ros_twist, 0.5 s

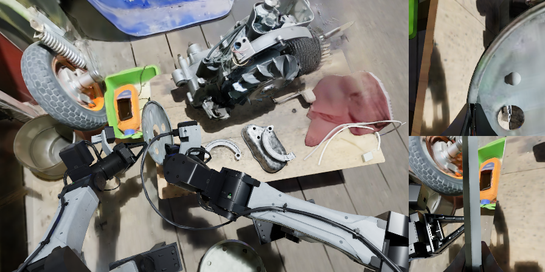R 292 55 182, 72 39 -57, 7 -87 -50, 8. L 348 143 80, 43 -76 -48, 3 -52 85, 5. Camera 144 1 750, 26 -7 -96, -28 -96 0

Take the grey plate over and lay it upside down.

right_twist: {linear: {x: -0.001, y: 0.000, z: -0.001}, angular: {x: 0.00, y: 0.00, z: 0.00}}
right_gripper: {position: 0.000}
left_twist: {linear: {x: 0.000, y: 0.000, z: 0.000}, angular: {x: -0.02, y: 0.00, z: 0.01}}
left_gripper: {position: 0.020}
